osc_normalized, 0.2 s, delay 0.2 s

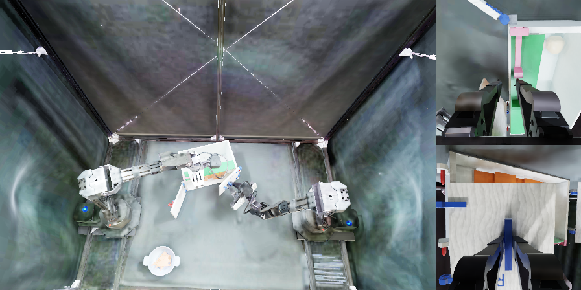R 130 -65 119, 66 70 -26, -73 68 -2, 8. L 151 80 179, 6 -17 -98, 96 27 1, 17. Camera -238 6 1242, 46 0 -89, 2 -100 2

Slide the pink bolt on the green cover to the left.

[0.000, 0.000, 0.000, 0.000, 0.000, 0.000, 1.00, -0.089, 0.147, 0.137, -0.001, 0.000, -0.002, 0.48]
